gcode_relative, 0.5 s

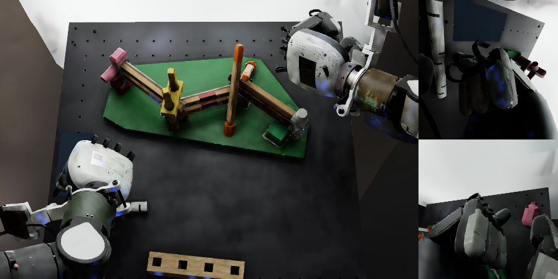R 628 -214 81, 44 -19 -88, -33 -94 4, 33, tips 40 100 67, 43 42 73, 23 74 2, 36 73 -13, 47 71 -29. L 386 170 28, -8 0 -100, 100 0 -8, 26, tips 35 -97 76, 32 -43 79, 25 -73 17, 41 -70 5, 56 -67 -8. Camera 153 -24 854, 38 1 -93, -4 -100 -3

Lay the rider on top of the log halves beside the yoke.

T1 G91 G1 X6.2 Y-5.5 Z-15.1 A0.9 B-0.7 C0.8 S39.9
T2 G91 G1 X0.0 Y0.0 Z0.0 A0.0 B0.0 C0.0 S23.4
